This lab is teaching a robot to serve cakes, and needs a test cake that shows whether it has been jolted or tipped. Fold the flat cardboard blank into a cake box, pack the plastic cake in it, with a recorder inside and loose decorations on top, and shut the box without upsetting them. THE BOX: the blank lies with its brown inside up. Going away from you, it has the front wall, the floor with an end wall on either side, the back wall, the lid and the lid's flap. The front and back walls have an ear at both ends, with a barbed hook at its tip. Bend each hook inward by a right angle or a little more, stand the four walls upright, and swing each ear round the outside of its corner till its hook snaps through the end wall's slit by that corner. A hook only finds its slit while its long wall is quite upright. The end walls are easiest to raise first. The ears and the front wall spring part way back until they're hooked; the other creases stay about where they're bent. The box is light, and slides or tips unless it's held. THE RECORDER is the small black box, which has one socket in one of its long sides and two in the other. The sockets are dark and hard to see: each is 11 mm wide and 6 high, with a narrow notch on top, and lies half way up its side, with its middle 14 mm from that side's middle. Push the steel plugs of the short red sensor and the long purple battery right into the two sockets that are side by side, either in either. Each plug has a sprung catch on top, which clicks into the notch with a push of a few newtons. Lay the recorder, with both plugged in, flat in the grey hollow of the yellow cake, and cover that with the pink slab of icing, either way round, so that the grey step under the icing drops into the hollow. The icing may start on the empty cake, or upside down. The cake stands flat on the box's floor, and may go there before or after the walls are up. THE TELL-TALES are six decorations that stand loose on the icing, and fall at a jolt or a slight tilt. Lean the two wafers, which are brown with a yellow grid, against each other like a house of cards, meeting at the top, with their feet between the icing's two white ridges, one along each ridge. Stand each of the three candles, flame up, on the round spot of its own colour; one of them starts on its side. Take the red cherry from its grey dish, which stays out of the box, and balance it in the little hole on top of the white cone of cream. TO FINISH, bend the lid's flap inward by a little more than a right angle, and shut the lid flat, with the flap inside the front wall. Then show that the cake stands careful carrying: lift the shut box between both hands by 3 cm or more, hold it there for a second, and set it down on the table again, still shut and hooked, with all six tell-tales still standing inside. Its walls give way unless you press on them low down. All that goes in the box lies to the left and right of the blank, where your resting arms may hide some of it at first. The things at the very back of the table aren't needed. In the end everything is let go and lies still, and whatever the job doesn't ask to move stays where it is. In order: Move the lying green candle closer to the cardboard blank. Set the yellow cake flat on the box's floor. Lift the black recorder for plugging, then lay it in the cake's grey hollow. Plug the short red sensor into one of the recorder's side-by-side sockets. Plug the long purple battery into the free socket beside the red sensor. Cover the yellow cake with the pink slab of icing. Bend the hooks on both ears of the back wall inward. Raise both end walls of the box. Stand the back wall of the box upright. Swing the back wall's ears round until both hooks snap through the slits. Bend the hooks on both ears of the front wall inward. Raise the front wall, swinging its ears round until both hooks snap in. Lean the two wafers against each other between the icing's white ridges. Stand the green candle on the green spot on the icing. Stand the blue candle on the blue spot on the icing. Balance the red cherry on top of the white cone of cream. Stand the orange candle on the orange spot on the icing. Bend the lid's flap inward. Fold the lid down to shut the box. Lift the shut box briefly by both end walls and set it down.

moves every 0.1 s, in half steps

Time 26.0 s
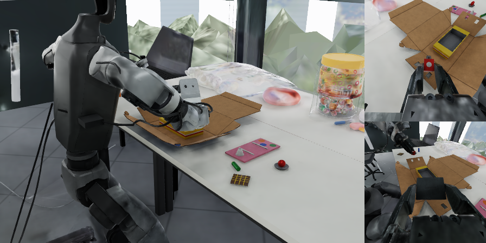C522 R507595501484530594598494519056e489558429 L481603559577560480472504404020e402570565

R471540621466442504490 L587528412497598515490
R481564613452448499490 L578540418498594518490
R498574588448462491490 L565542433502578516490
R512572568451472486490 L558532447505562511490
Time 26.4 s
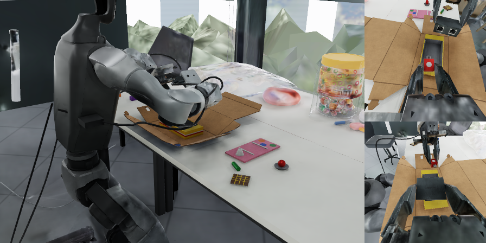C522 R504602523458549576587498550056e502572446 L497606543552562441425499434020e427575570

R514554543465482488490 L539522464505534506490
R515534532477488491490 L530508474505514503490
R510516514489494495490 L516500487
R506500509496496495490 L513492495
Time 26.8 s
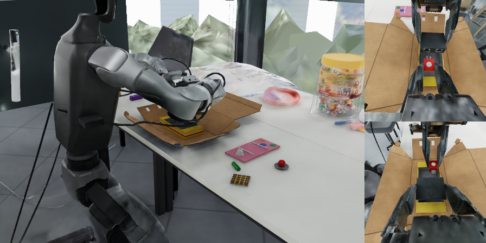C522 R506609527455561565583502556056e507574456 L500610538543564436418497442020e436576569

R501492506 L511490502
R502486508 L511488502
R500484510505498496490 L512486501
R500484510507498497490 L512486501
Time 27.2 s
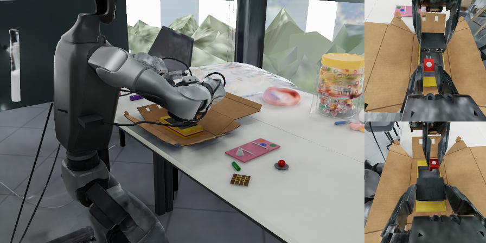C522 R506609527455562564583502556056e507574456 L501609538543565437418498442020e436576569

R500486507 L509490501
R500488507 L504494501
R499492504 L503496499
R499496502 L503496499
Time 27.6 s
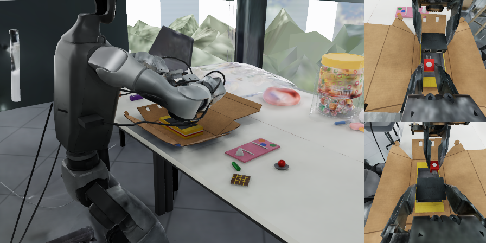C522 R506608528455561565583501556056e507574456 L501609539543565437418498442020e437576569

L503496499
hold
hold
hold
L505500493504500498490
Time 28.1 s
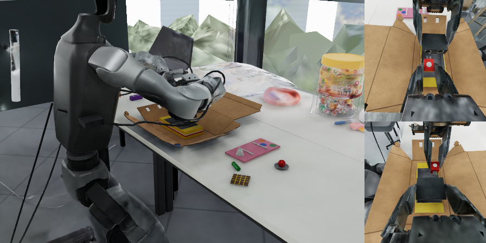C522 R506607528455561565582500557056e507574456 L502608538544564437418499442020e437576569

L512500486507500497490
L512500482
L510504482
L508504484
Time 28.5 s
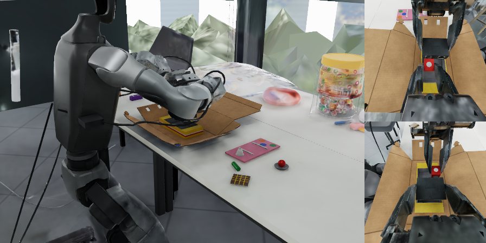C522 R506607528455561565582500557056e507574456 L504608536544566439419501442020e439576568

L510502482
L508500484
R498500503 L510500482
R498500503 L506500487
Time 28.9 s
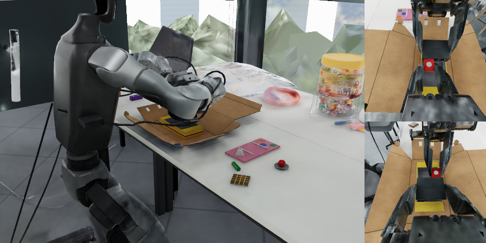C522 R506608527456562565583500556056e507574456 L505609534544566440419501441020e441577567

R498500503 L506500492
R496498502 L499498497
R496498502 L496498502
R496498502 L493498503
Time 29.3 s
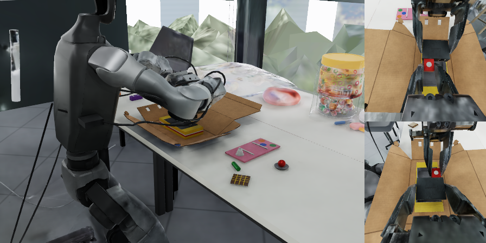C522 R506608528456561565583500556056e507574456 L505609535544566440419501442020e441576567

L492498504
L494498501
hold
R504502498
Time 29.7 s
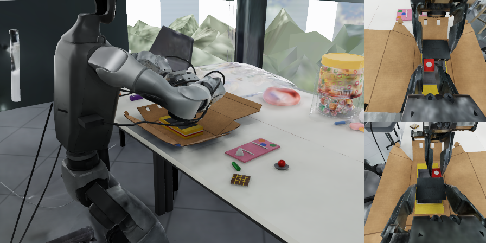C522 R505608528455561565582500557056e507574456 L504608535544566439418502442020e440576567

hold
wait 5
L499502502500500500515
L501500503500500500515
L501500503500500500511
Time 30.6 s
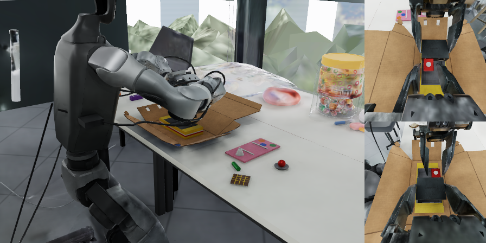C522 R506608528455561565583500557056e507574456 L504608535544566439418502442032e439576568

hold
hold
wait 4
L493492510
L486484520
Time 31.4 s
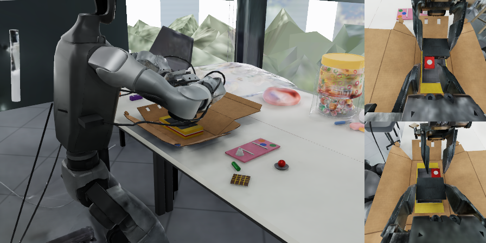C522 R506608528455561565583500556056e507574456 L504608537545566440419502442033e438576568

L470476540502492501507
L457472553501486506507
L437484578503458514500
L426498595504436519500
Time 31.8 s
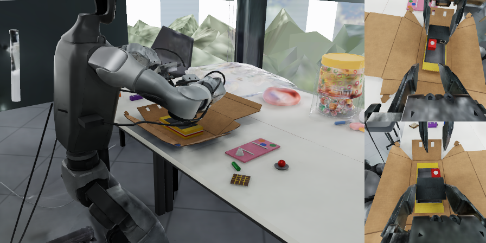C522 R506608528455561565583500556056e507574456 L495605550550571451430500429039e428571571

L416506605499420523500
L417502608494418520500
L418500613490414515500
L419498619492412509500
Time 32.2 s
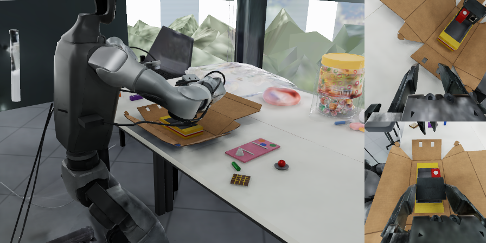C522 R506608528455561565583500556056e507574456 L478608570558578478476491403039e410568570

L419496622494410501500
L421494627499410494500
L422490628510412485500
L421490630519414479500
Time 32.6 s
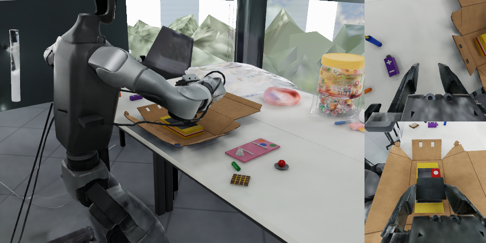C522 R506608528455561565583500556056e507574456 L463610591563577513530491405039e398569564

L430492614527426478500
L441492600532440478500e472552452
L465506566525464488500e491540470
L483520539516482498500
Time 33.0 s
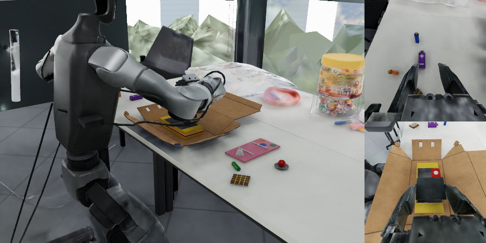C522 R506608528455561565583500556056e507574456 L455610605563565543558498419039e394577557

L490520518507494505500
L489520505
L490512500
L491510499
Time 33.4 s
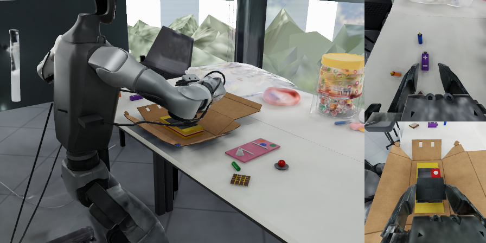C522 R506608528455561565583500556056e507574456 L455611607562564545559500420039e394578557

L491510496
L491510496
L492508497
L497504498
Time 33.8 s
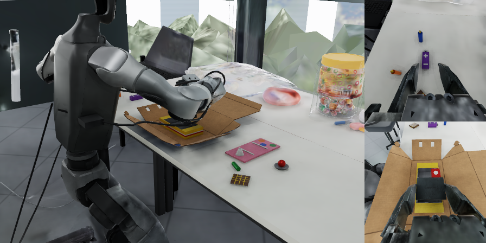C522 R506608528455561565583500556056e507574456 L454612607561565545560500420039e394578557

hold
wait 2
L501514506
L502528511
L502522511
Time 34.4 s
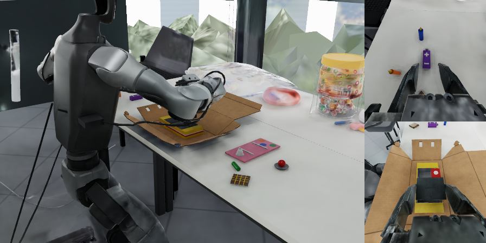C522 R506608528455561565583500556056e507574456 L454615607560565545560500420039e395579557

L502520508500502500500
L504520508
L506520509
L504516508
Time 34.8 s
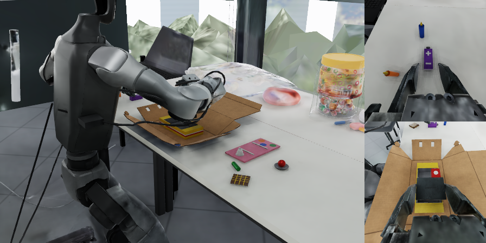C522 R506608528455561565583500556056e507574456 L455618609561566545559500419039e396580557

L504514505
L507514505
L507514505
L507510505
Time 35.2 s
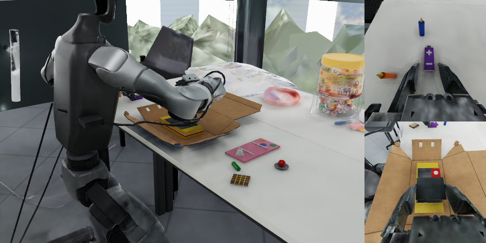C522 R506608528455561565583500556056e507574456 L455621609561566545559500419039e397581557

L505510503
L505504503
hold
L502498501501500498468
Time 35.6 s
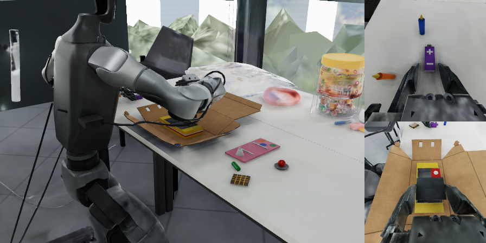C522 R506608528455561565583500556056e507574456 L456622610560566545559500419033e398582557

L503498502501500498468
L503498502501502498481
L502498501501502498488
L502498501501500498488
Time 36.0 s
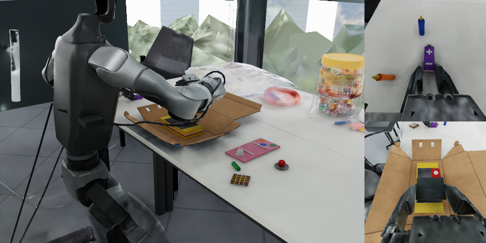C522 R506608528455561565583500556056e507574456 L456622610561565545559500419020e398582557

L502498501500500500488
hold
hold
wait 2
L500486500
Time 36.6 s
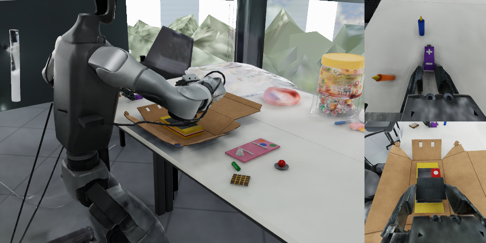C522 R506608528455561565583500556056e507574456 L456622610561565545559501419020e398581558

L500472500
L513456477501514498490
L524450454499528497490
L545454417498554499490
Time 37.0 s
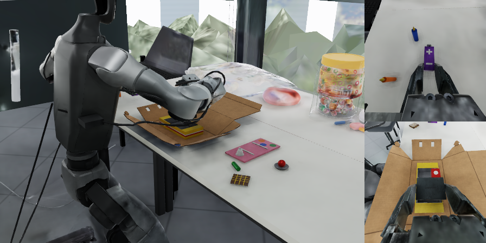C522 R506608528455561565583500556056e507574456 L458615605565566538549502413020e396578559

L560458394498570499490
L567468376500580500490
L567476369500584500490
L565482370500586500490
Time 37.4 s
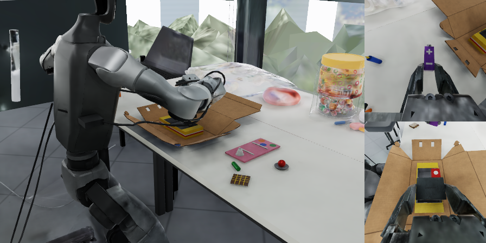C522 R506608528455561565583500556056e507574456 L470609584576565502502501400020e398572562

L563486369500586500490
L558498368501586503490
L554506367499586504490
L550514370500584507490
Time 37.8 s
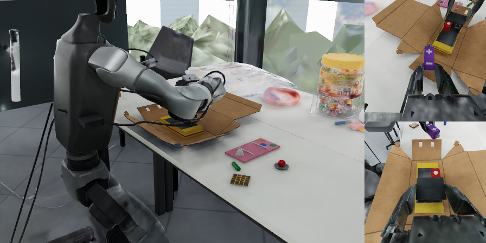C522 R506608528455561565583500556056e507574456 L483605561567564463450503414020e409572568

L546522372499582509490
L539526393500568510490
L531526412502552508490
L522522443501528506490
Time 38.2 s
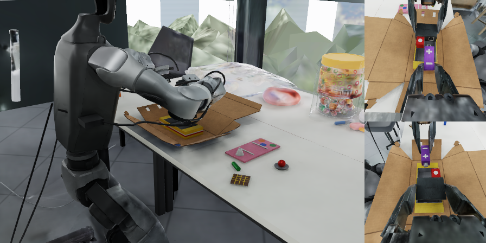C522 R506608528455561565583500556056e507574456 L492607543546565440420501440020e425576570

L518512459501512503490
L511506481
L508500491
L505496496
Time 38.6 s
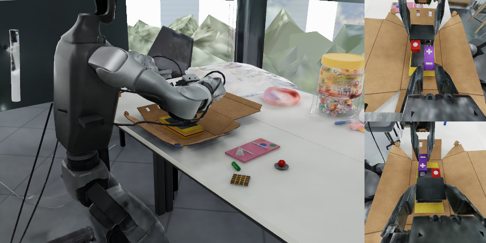C522 R506608528455561565583500556056e507574456 L492609540543566439418500442020e428577569

L505496496
L505496496
L507494497
L507494497
L504498498
hold
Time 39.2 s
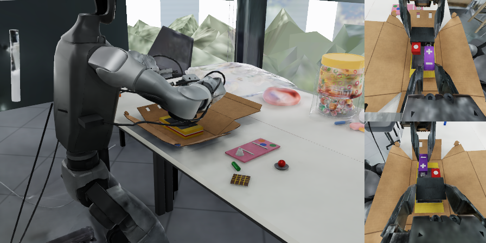C522 R506608528455561565583500556056e507574456 L493608539543566438418500443020e428577569

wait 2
L500504500
L500508500501496498490
L500508500
L499502497
hold
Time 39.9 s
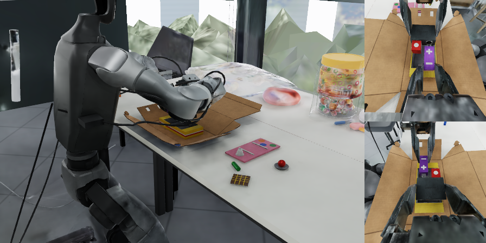C522 R506608528455561565583500556056e507574456 L493609539545566440419501441020e428578569

hold
hold
L503498495503500499490
L507498490504500501490
L508500488
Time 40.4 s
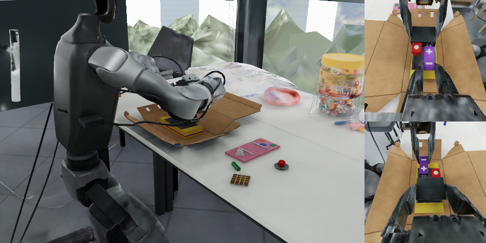C522 R506608528455561565583500556056e507574456 L494609538545567441419502441020e429578569

L507502486
L507502486
L510500485
R496498502 L508500484
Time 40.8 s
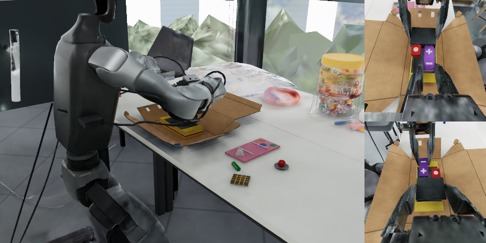C522 R506608527456562565583501556056e507574456 L495609536545568441420502441020e431578568

R495496504 L508498484
R496496502 L505498489
R495496504 L504498491
R495496504 L501498496
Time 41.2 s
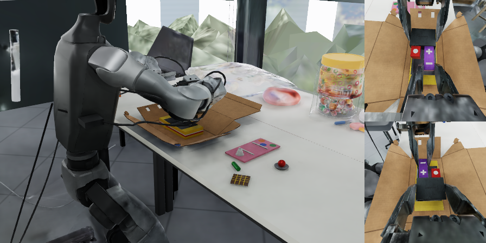C522 R507608527456562565583501555056e507574456 L496609536544568442420501440020e431579568

R495496504 L497498501
R495496504 L494498505
R495496504 L493498507
L495498504
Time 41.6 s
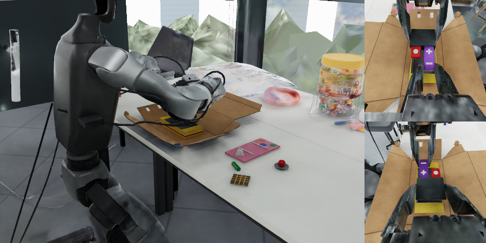C522 R506608528455561565582500557056e507574456 L495609536545567441419502441020e431578569

hold
hold
hold
L497500505
L494500508
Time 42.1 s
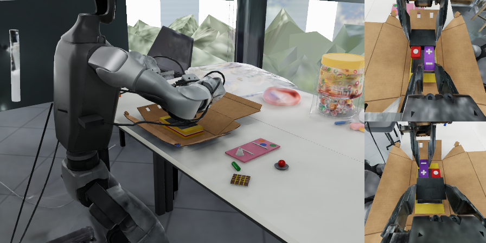C522 R505608528455561565582500557056e507574456 L495609537545567441419503442020e430578569

L493502510
R504502498 L495502511
R505502496 L496504509
R505504496 L496504509
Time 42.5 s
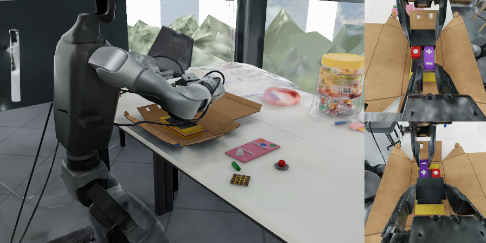C522 R505607528454560566582500557056e507574456 L495609537545567440418503442020e429578569

R505504496 L496504509
R505504496 L496504509
R505504496 L496504509
R505504496 L497504508
R505504496 L497504508
R505504496 L497504508
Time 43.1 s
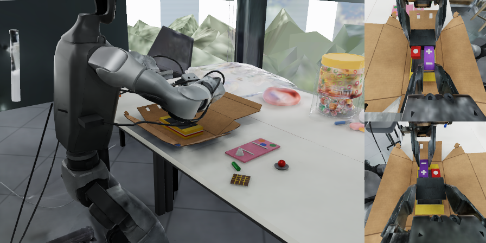C522 R505607528455560566582500557056e507574456 L494609537545567441418503442020e429578569

R504504498 L497504508
R503502499 L499504504
R495500504 L503498495
R495500504 L503496495
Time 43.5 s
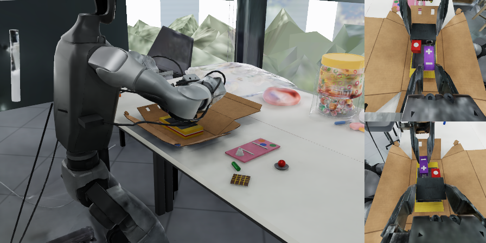C522 R506608528456561565583500556056e507574456 L494610539545568442420502441020e429578569

R496500502 L502496494
L501498496
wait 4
L501500496
L502500494500502500490
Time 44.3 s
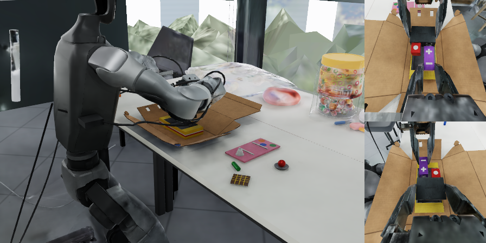C522 R506608528455561565583500556056e507574456 L494609538545567441419502441020e429578569

L506500492
L508502488
L509502487
L511500483
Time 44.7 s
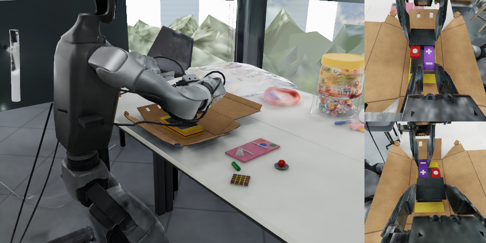C522 R506608528456562565583500556056e507574456 L495609536544567441419502441020e431578568

L509498487
R498496503 L510498485
R495496504 L508498488
R495496504 L506498492
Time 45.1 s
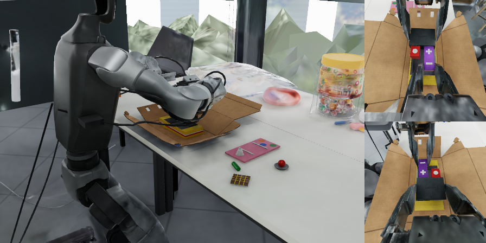C522 R507609527456563565583501555056e507574456 L496610535544569442419501441020e432579568

R494494505 L503496495
R494494505 L501496498
R494494505 L499496502
R494494505 L496496502
R494494505 L497496505
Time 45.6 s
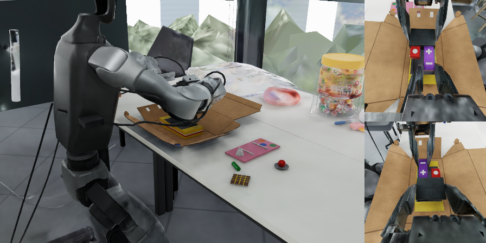C522 R506608527456562565583500556056e507574456 L495610536544568441419502442020e431578568

R497494505 L495496507
R499496502 L497498505
hold
hold
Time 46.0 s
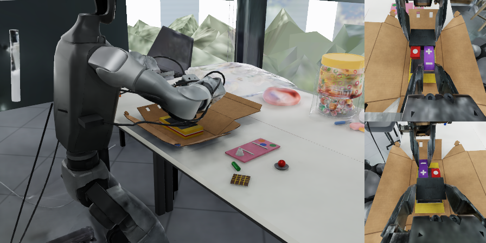C522 R506608528455561565582500557056e507574456 L495609536544568441419502442020e430578569

hold
L501500503500500500515
L501500503502500501515
L501502503502500501511
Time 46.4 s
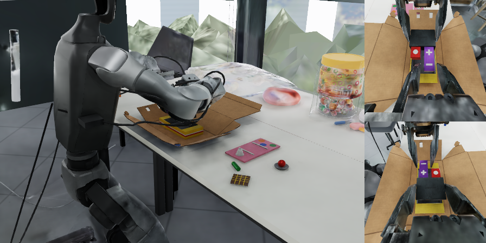C522 R505608528455561565582500557056e507574456 L495609536544567441418503442032e430578569

hold
hold
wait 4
L495494507
L491490513
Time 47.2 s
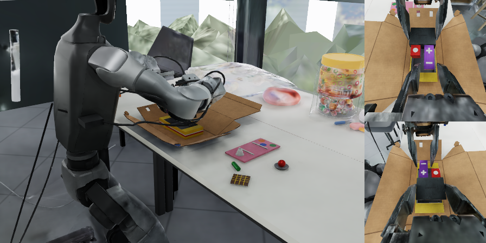C522 R506608528455561565582500557056e507574456 L495609537544568442419502442033e430578569

L484480523
L480474525
L485480514
R500510500491500496490 L490484508
